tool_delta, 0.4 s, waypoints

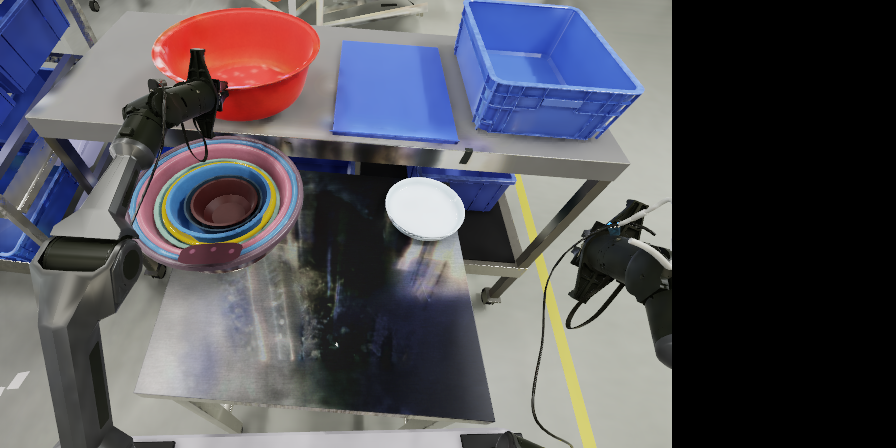R 439 471 321, 29 69 66, 37 -72 59, 18. L -222 433 667, 23 36 90, -3 93 -37, 4. Camera 701, 4 80 60, 100 -4 0

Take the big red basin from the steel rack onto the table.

R500500500500500500501 L517505487499501501496
